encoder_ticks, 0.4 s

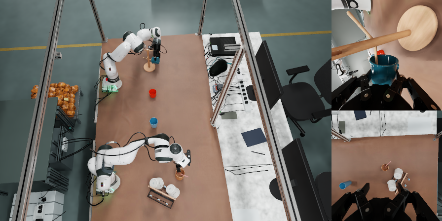R joints 0 -1 -1 -89 2 94 1, 572 -524 492, 11 2 -99, -2 -100 -2, 89. L joints 11 44 39 -96 -56 68 -89, 461 702 145, -6 -89 -45, 38 39 -84, 72. Camera 449 -1000 2271, 3 46 -89, 100 -6 0
2050,2031,2037,1033,2067,3113,2060,89,2174,2549,2487,956,1411,2823,1036,72

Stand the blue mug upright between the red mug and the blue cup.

2050,2031,2037,1033,2067,3113,2060,89,2192,2573,2464,1023,1375,2791,981,32
